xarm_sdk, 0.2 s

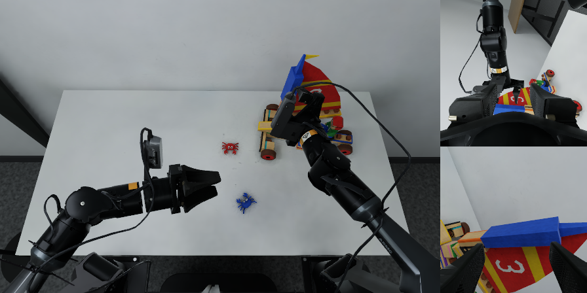R 383 -173 315, 92 11 -37, 38 -26 89, 68. L 156 26 370, 24 -95 -18, -25 12 -96, 44. Camera -4 14 884, 42 -1 -91, 1 -100 1
right.set_servo_cartesian([383.1, -173.5, 314.9, 112.6, -16.5, 89.8])
right.set_gripper_position(581)
left.set_servo_cartesian([155.7, 25.7, 370.4, -100.5, -12.3, -163.7])
left.set_gripper_position(371)

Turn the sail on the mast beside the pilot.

right.set_servo_cartesian([380.4, -172.1, 317.4, 111.1, -4.5, 93.6])
left.set_servo_cartesian([155.9, 25.7, 370.1, -100.5, -12.3, -163.6])
left.set_gripper_position(376)
